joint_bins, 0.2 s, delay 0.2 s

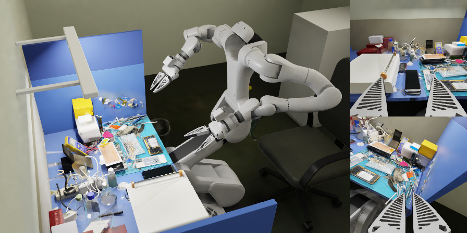R joints -130 -62 52 -164 111 -63 -54, 381 -243 186, 73 8 -67, 35 -89 28, 16. L joints 163 32 -19 -164 -34 16 27, 360 261 162, 92 0 -39, -1 -100 -1, 119. Camera 888 1482 1228, -28 -77 -56, -94 34 0

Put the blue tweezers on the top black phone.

159 125 91 140 126 126 127 37 128 128 128 128 128 128 128 252
